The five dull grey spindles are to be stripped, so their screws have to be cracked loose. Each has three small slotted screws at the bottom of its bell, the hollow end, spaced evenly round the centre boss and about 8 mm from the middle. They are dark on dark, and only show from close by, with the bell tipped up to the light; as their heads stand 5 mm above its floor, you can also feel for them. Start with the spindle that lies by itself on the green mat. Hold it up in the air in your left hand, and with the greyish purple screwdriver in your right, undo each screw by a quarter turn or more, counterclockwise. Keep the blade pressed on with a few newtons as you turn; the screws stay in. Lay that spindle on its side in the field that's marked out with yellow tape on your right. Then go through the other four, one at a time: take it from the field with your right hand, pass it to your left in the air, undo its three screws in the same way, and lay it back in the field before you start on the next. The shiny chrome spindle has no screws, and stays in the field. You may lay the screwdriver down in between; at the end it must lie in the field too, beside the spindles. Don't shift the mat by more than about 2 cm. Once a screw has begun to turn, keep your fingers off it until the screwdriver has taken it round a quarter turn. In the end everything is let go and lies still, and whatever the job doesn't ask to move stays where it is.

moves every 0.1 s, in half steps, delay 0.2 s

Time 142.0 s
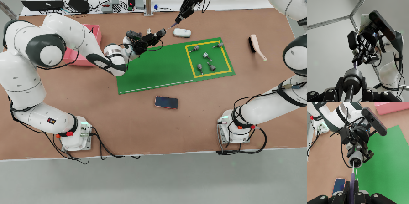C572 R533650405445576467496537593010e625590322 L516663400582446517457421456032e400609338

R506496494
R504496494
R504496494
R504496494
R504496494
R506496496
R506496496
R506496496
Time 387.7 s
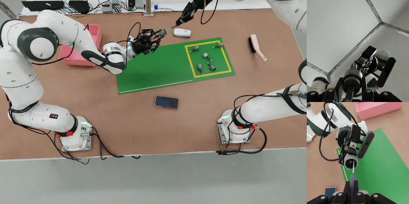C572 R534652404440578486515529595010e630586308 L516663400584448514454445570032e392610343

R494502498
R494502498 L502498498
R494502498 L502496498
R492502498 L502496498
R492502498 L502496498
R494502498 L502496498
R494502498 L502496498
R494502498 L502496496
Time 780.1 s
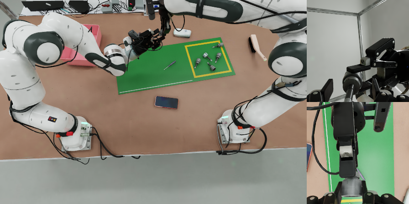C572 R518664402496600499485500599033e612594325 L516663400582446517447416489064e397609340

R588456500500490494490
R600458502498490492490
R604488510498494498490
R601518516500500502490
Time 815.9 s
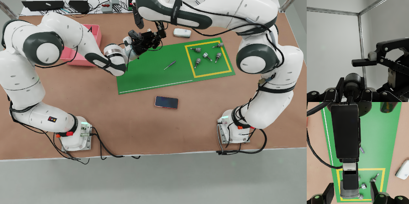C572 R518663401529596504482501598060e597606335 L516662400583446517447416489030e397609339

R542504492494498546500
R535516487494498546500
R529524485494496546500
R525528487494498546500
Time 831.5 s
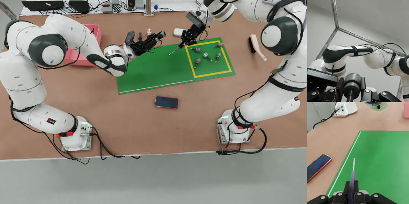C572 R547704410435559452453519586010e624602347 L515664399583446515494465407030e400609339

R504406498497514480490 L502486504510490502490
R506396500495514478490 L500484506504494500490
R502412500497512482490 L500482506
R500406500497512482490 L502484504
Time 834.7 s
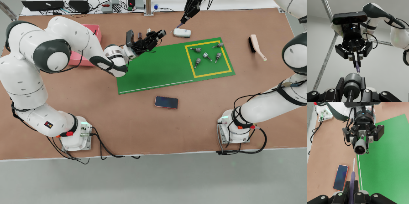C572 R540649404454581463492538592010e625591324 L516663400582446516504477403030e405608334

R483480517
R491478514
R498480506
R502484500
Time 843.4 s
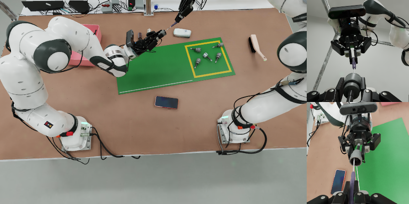C572 R533649406454581465493537593010e623592327 L516663400582446516504477403030e405608334

R506496492
R504496492
R504496490
R504498490
R502498490
R502500490
R502500490
R502500490
R502500490
R502500492
R502500492
R502500494
R502500496
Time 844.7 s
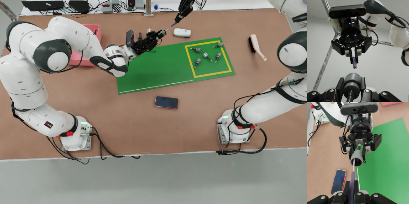C572 R533649405454581464493537593010e623592326 L516663400582446516504477403030e405608334

hold
hold
hold
hold
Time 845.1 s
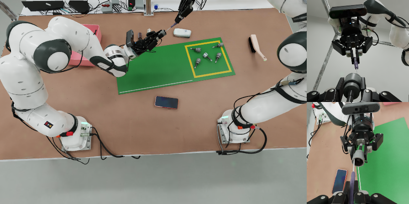C572 R533649404454581463492537592010e623592326 L516663400582446516504477403030e405608334

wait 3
R502500502
R500502502
hold
R498504502
R496504502
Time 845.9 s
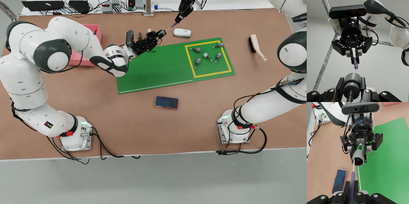C572 R532650404454581463492538592010e623592327 L516663400582446516504477403030e405608334

R496506502
R496506502
R496506502
R494506502
R494506502
R496506502
R496504504
R498504504
R498502504
R498502504
R498502504
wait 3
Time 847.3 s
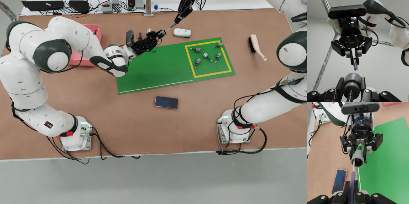C572 R532650405454581463492537592010e623592327 L516663400582446516504477403030e405608334

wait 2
R504496500
R510492500
R514490501
R520486501
R518486501
R518484499
R514486497
R510486494
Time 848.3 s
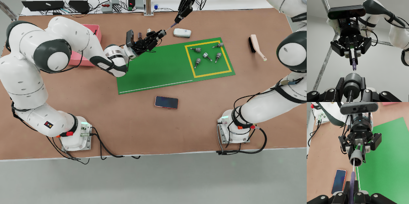C572 R532650405454581464493537592010e623592327 L516663400582446516504477403030e405608334

R510488494
R508490494
R506490494
R506490492
R504492492
R504492492
R504494492
R504494492
R504494494
R504494494
R504494494
R504494494
R504494494
R504494494
R504496494
R504498496
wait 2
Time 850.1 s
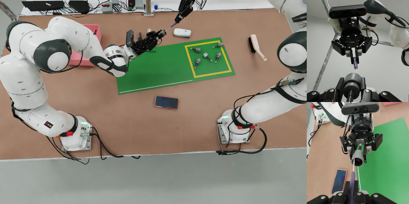C572 R533649405454581464492537593010e623592327 L516663400582446516504477403030e405608334

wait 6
R500502502
R498502502
R498502502
R496504502
R496504502
R494506502
R494506502
R492506502
R492506502
R490504504
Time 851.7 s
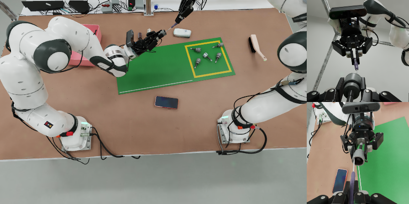C572 R533650404455581463492538592010e623592326 L516663400582446516504477403030e405608334

R492504504
R492502504
R492502504
R492502504
R492502504
R492502504
R494502504
R498502504
R500502504
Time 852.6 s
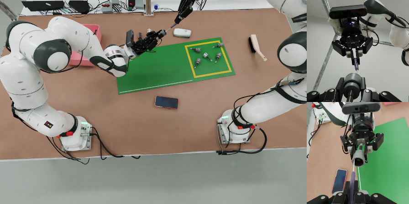C572 R532650404454581463492537592010e623592326 L516663400582446517504477403030e405608334

R500502502
hold
hold
hold
hold
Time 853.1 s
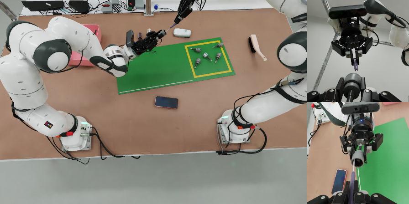C572 R532650405454581464492537593010e623592327 L516663400582446517504477403030e405608334

R506496502
R510492504
R514490505
R518486505
R518486503
R514484501
R512486499
R508486496
R508488496
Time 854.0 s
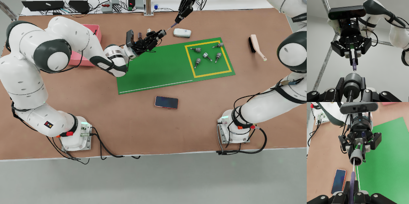C572 R533650405454581464493537593010e623592327 L516663400582446517504477403030e405608334

R506490496
R506490494
R504490494
R504492494
R502492494
R502492494
R502494494
R502494494
R502494494
R502494494
R502494494
R502494496
R504494496
R502494498
R502496500
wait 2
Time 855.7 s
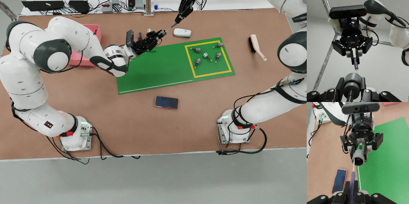C572 R533649404454581463492537592010e623592326 L516663400582446517504477403030e405608334

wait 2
R500502502
R498504504
R498504504
R498506504
R496506504
R496508504
R494508504
R494508504
R494510504
R492510504
R492510504
R494510504
R494508504
R494504504
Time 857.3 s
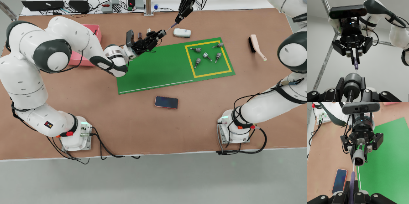C572 R533650404454581463492537592010e623592326 L516663400582446516504477403030e405608334

R494502504
R496498502
hold
hold
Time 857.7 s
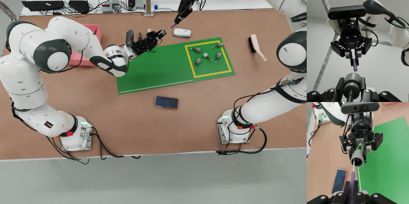C572 R532651405454581463492538592010e623592327 L516663400582446516504477403030e405608334

hold
R498498500
R498500500
R496500500
R496502500
R494502500
R494502500
R494502500
R494502498
R494502498
R494502498
R496502498
R496502498
R496502498
R496502498
R496502498
R496502498
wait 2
R496500498506498500491 L502498498490506498490
R496500498512494502491 L502498498478514495490
R496498498518490503491 L502498498468520493490
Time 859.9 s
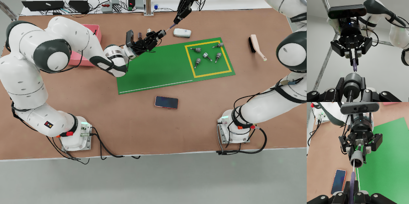C572 R531651405455581464492537593010e622592327 L515663400582446517504476403030e405608334

R500498496522486505491 L506496496464524493490
R502496494524484507491 L510496492462526490490
R506498492524484507491 L512496491462528490490
R506498492524486507491 L512496491462528490490
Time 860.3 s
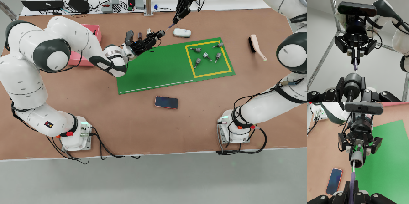C572 R530651405456584468487530595010e622592326 L514663401582446518494461408030e404608334

R508500492524486505491 L514498491462528492490
R508502492524486505491 L514500491462528492490
R510502492526486505491 L516500491462528492490
R510504492526484505491 L516500491462528490490
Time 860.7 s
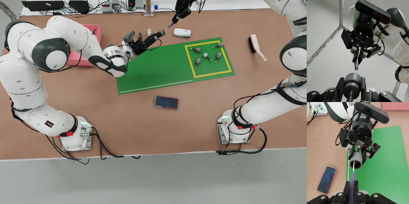C572 R529650405456585472480521596010e623590323 L514663400582446517483447417030e403608335

R510504492526484505491 L516500491462530490490
R512504493524486505491 L516500491462530490490
R512506495524486505491 L516500491460530490490
R512506495524486505491 L516500491460528490490
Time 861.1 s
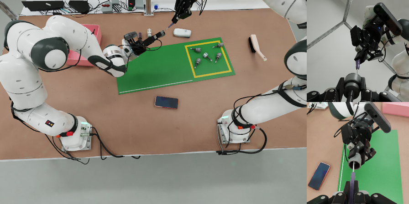C572 R529650405455587478473510596010e624589319 L514663400582446517471434431030e403608335

R514506495526486505491 L518500491462528490490
R514506495526486505491 L516500491462528490490
R514506495526486503491 L516500491462528490490
R514506495526486503491 L516500491462528490490
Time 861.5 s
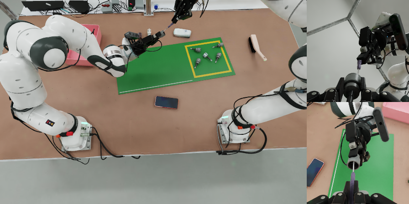C572 R529649404454587483466500594010e625588316 L514663400582446517461424448030e402608336

R514506495526486503491 L516498491462530490490
R514506495524486503491 L516498489460530488490
R514508495524486503491 L516498489460530488490
R516508495524484503491 L518498489462528488490
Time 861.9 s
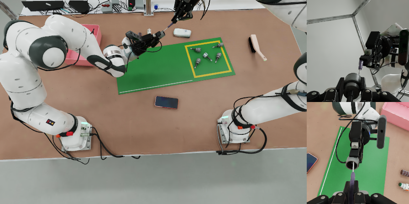C572 R528649404453588490460489591010e627587311 L514663399582446516452418469030e401608337

R516508495526484503491 L516498491462528490490
R516508495520490503491 L516498491472522493490
R516508495514494501491 L516498491484514495490
R516508495508496500491 L516496491492510496490
